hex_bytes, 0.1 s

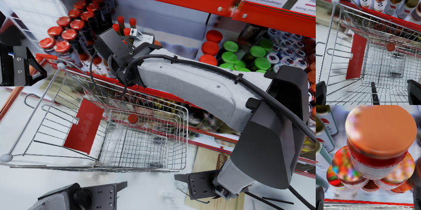R -25 381 357, 18 61 77, 98 -3 -20, 91. L -282 242 189, -4 87 49, 100 1 7, 87. Camera 562, 5 89 45, 100 -5 0

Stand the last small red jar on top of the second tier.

7927E181D80680F7DC10D8008008008008008001E7
